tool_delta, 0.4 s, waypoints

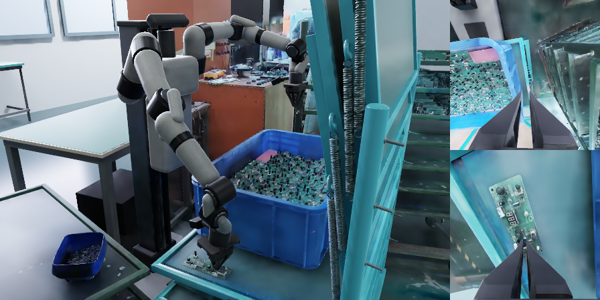R -24 644 841, -9 99 13, 75 -1 66, 5. L 299 353 1542, 3 100 2, 62 -4 78, 14. Camera 666, 0 34 94, 100 0 0

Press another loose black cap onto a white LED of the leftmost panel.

R501500500500500500515 L500500500
